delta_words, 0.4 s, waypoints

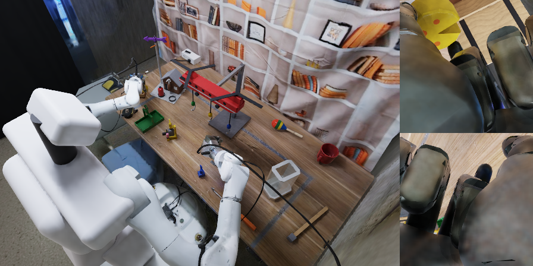R 71 1005 665, 45 67 59, 73 10 -67, 22, tips -41 -145 241, -40 -175 241, -18 -139 143, 9 -133 147, 29 -139 138. L -347 1083 1171, 0 98 18, -31 -17 93, 44, tips -16 148 234, -17 201 233, 1 151 133, 23 148 131, 42 154 122. Camera 1185, 0 80 60, 100 0 0

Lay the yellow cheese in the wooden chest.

R right 0 open 2t500499500i500500500r500500500 L left 59 down 16 away 33 tipnear 3 ccw 28 tipright 3 close 17t500500500i500501500
